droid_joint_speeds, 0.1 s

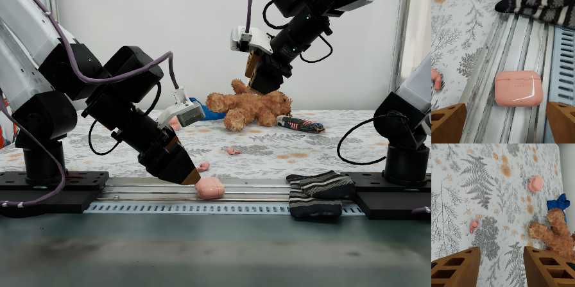R joints 54 59 39 -22 2 -51, 193 -58 172, 47 58 -66, 81 1 58, 39. L joints -102 55 8 1 -21 -18, 6 60 42, 21 -71 -68, -96 -27 -1, 75. Camera -617 -5 263, 96 3 -27, 3 -100 0

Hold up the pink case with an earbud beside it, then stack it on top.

[0.06, -0.07, -0.07, 0.01, 0.04, -0.10, 0.58, -0.12, 0.21, 0.00, 0.14, -0.06, -0.06, 0.18]
